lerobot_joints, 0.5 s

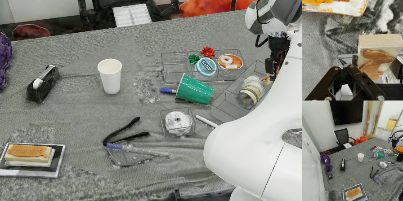R joints -46 41 16 -94 -27 126 -48, 533 -380 95, -19 -12 -97, -52 85 0, 52. Camera -289 294 924, 69 -17 -71, -24 -97 0
{"j1.pos": -45.6, "j2.pos": 41.4, "j3.pos": 15.9, "j4.pos": -94.3, "j5.pos": -26.7, "j6.pos": 126.0, "j7.pos": -48.1, "grip.pos": 63}

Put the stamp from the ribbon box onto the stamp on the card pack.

{"j1.pos": -48.3, "j2.pos": 25.0, "j3.pos": 21.5, "j4.pos": -104.0, "j5.pos": -18.7, "j6.pos": 121.8, "j7.pos": -53.5, "grip.pos": 15}
